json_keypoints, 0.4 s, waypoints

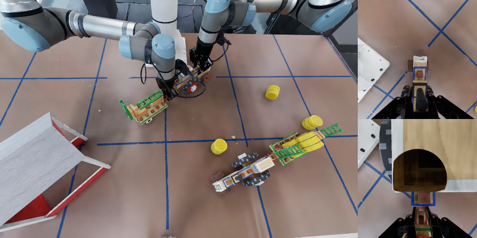R 375 2 60, -1 0 -100, 79 61 0, 31. L 252 162 110, 9 -9 -99, 77 64 1, 32. Camera 803 5 700, -42 7 -90, 6 100 5
{"right": {"points": [376.6, 1.2, 179.9, 355.1, -13.9, 60.0, 395.8, 17.3, 59.8]}, "left": {"points": [241.5, 172.0, 229.6, 272.1, 178.2, 110.8, 231.7, 144.9, 110.2]}}

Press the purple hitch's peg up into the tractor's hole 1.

{"right": {"points": [376.6, 1.3, 180.0, 358.9, -10.6, 60.1, 392.0, 14.8, 60.0]}, "left": {"points": [256.0, 157.4, 224.2, 282.5, 159.5, 105.3, 249.6, 132.7, 105.0]}}
